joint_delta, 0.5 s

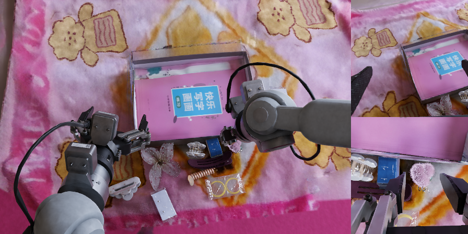R joints 11 61 -81 93 134 -22 53, 450 -46 57, 17 5 -98, 26 -97 0, 46. L joints 86 -45 -22 -137 -53 34 -33, 430 212 264, 82 -12 -56, -14 -99 0, 100. Camera 94 94 1064, 38 1 -93, 2 -100 0

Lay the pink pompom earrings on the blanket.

R530510444467401399368499
